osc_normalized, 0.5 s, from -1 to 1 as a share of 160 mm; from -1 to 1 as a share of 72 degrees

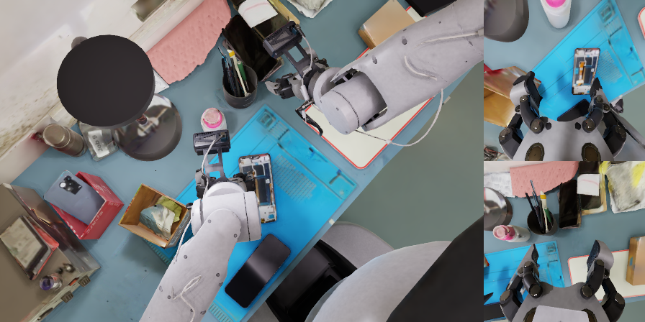R 450 -258 172, 64 -8 -76, -12 -99 -1, 98. L 376 -9 131, 31 -23 -92, -58 -81 1, 95. Camera 271 45 998, 12 -12 -99, -69 -72 0

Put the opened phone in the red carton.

[0.316, -0.519, 0.278, -0.010, -0.122, 0.097, -0.65, -0.049, -0.488, -0.432, 0.178, 0.234, -0.030, -0.59]
